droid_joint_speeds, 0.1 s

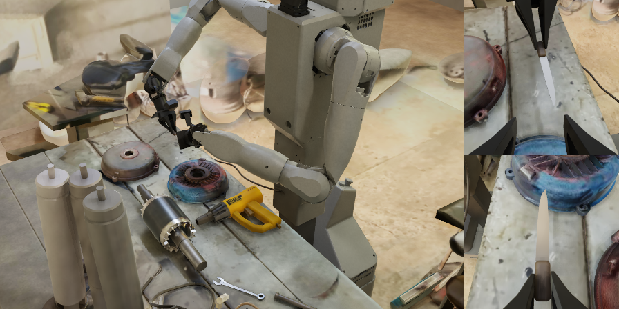R joints -20 -89 59 102 -34 18 54, 368 -393 107, -3 71 -70, 100 5 1, 14. L joints 24 13 -55 -100 -2 36 55, 390 -248 151, -14 -81 -57, -99 17 0, 42. Camera 1220 1334 1295, -46 -69 -56, -83 55 0

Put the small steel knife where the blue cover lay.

[0.02, -0.08, 0.03, 0.27, -0.13, -0.36, -0.37, 1.00, 0.00, 0.00, 0.00, 0.00, 0.00, 0.00, 0.00, 0.53]
